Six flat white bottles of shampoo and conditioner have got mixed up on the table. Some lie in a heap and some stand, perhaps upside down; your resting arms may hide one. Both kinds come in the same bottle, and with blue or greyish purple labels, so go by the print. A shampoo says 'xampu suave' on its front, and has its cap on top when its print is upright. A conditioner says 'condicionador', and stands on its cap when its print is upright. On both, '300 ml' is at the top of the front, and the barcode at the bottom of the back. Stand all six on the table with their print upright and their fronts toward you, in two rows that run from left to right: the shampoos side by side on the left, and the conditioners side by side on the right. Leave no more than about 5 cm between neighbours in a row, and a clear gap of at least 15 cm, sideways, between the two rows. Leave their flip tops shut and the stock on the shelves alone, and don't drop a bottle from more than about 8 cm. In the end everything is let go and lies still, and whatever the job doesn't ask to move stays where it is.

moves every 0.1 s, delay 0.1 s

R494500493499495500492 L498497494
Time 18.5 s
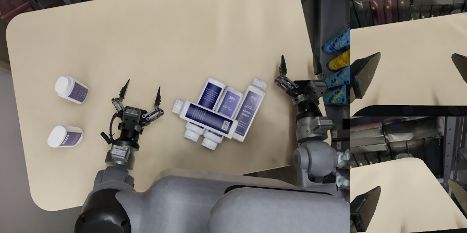C586 R593737311498526597600502502089e596715147 L484740293524527593597499475089e445684141

R488500486497490499492 L497494487
R483498477496485498493e538474486 L494490477e482463494
R477495472496481498500e543468486 L493486471e479451493
R480496473496483497500 L493487468
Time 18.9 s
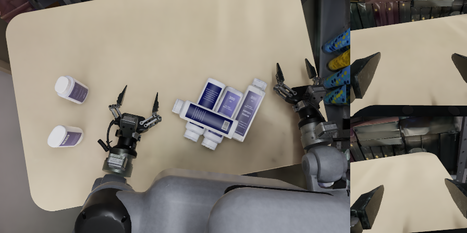C586 R586737305482529594598503518081e604709143 L482736287524526594597499475089e443675139

R485496478497487498500 L493487470
R492498488498493499500 L494490476
R499500496 L495492481e491466501
L497495490e490481503
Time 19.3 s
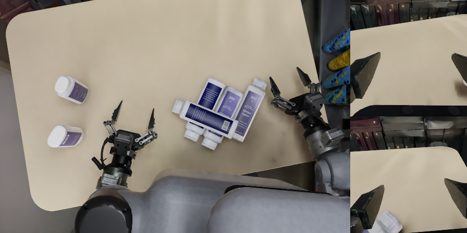C586 R581736298469533589595502533081e613701140 L479732276524526593597499475089e440658136

L500499496
hold
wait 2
R497499499500499500500e500500500
R490498497500495499500e499501501
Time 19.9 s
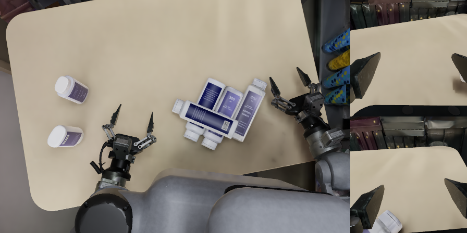C586 R581735298468533589594502533081e614701140 L479731275524527593597499475089e438654137

R480497493500491498500e498502501
R474495490500488498500e497504502
R468494485499484498500e496505502
R466495480499482497500e495506503
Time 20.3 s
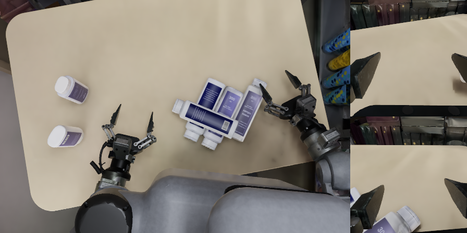C586 R571735293455536582588500548081e613702141 L479731275524527593597499475089e438654137

R467496475498481496500e494506502
R468499469497480496500e494507503
R472499467496481496500e494507503
R476502464495482496500e494507503
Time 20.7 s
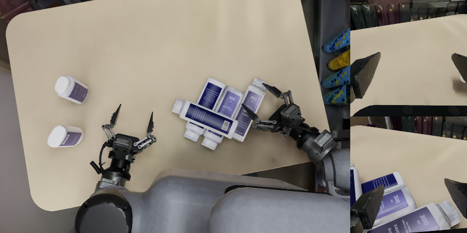C586 R557735281436542564570499572081e611704142 L479731275524527593597499475089e438654137

R481501464495483496500e494507503
R486503465494485496500e495506503
R490502469494487497500e496506503
R493501474495490498500e496505503
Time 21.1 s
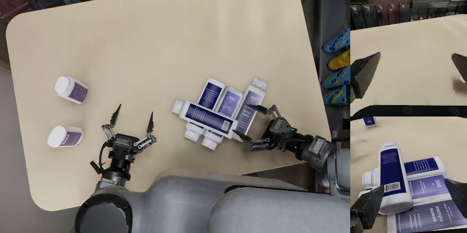C586 R549737265425552541550503587081e610706142 L479731275524527593597499475089e438654137

R497500482497493498500e496504502
R498500490498496499500e497503501
R500499498e498502501
hold
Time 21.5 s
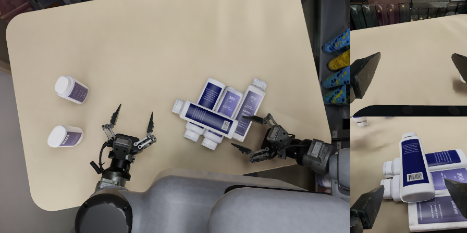C586 R547738258423555531541507591081e609707143 L479731275524527593597499475089e438654137

hold
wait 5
R491507504503500499500
R482513508505499498500
R472516509504499499500e503507508
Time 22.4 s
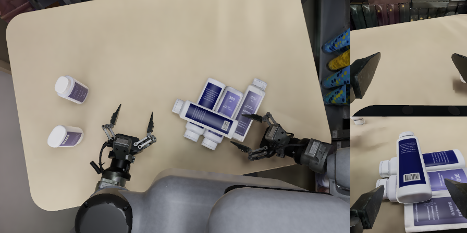C586 R546739259424556533542503591081e608708144 L479731275524527593597499475089e438654137

R469519511503499499500e502511512
R474516505
R481510504
R488507504
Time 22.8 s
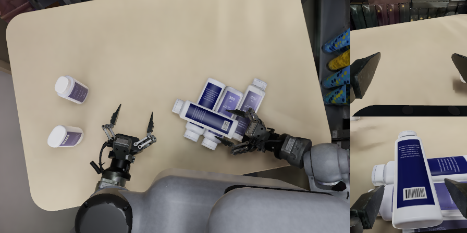C586 R536745263424556535541499591081e608711147 L479731275524527593597499475089e438654137

R490506504
R491506503
R491507503
R491507503
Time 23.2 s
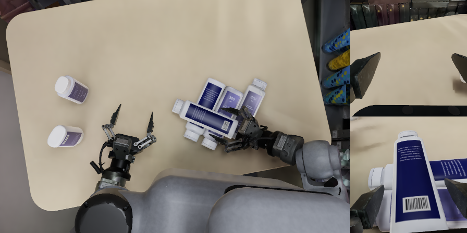C586 R533747265424555535541499591081e606713149 L479731275524527593597499475089e438654137

R491506503
R495504502499500501460
R498502500499500501460
R499501500499500500460
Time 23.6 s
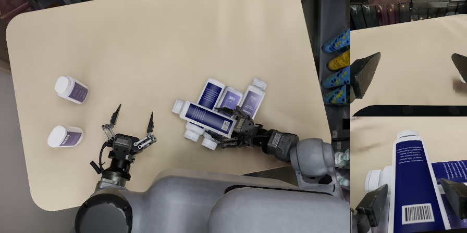C586 R530749266424555534541499591064e605715151 L479731275524527593597499475089e438654137

R500501500500500500460
R500501500500500500460
R500501499500500500460
hold
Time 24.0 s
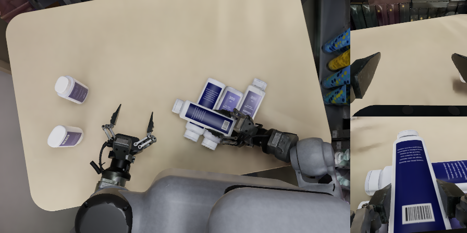C586 R530750266424555534541499591055e605715151 L479731275524527593597499475089e438654137

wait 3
R500491499
R500482500
R496472509504496498490
R493465518508493496490
R488470533513488492490
